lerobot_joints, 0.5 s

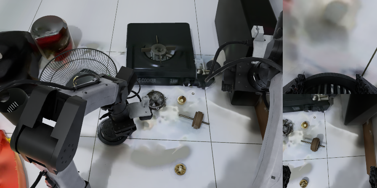R joints -13 78 100 -84 -6 -11, 279 -222 307, 48 0 -88, -1 -100 -1, 94. L joints -16 96 54 -44 7 50, 270 81 17, 3 -14 -99, -92 -40 2, 59. Camera -96 -17 779, 55 7 -83, 12 -99 0
{"right_j1.pos": -13.1, "right_j2.pos": 77.6, "right_j3.pos": 99.8, "right_j4.pos": -84.0, "right_j5.pos": -5.9, "right_j6.pos": -11.1, "right_grip.pos": 100, "left_j1.pos": -15.9, "left_j2.pos": 95.8, "left_j3.pos": 54.1, "left_j4.pos": -43.7, "left_j5.pos": 6.8, "left_j6.pos": 49.8, "left_grip.pos": 62}

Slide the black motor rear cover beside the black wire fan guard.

{"right_j1.pos": -13.1, "right_j2.pos": 77.6, "right_j3.pos": 99.8, "right_j4.pos": -84.0, "right_j5.pos": -5.9, "right_j6.pos": -11.1, "right_grip.pos": 100, "left_j1.pos": -3.7, "left_j2.pos": 87.4, "left_j3.pos": 47.3, "left_j4.pos": -44.6, "left_j5.pos": 8.7, "left_j6.pos": 63.1, "left_grip.pos": 61}
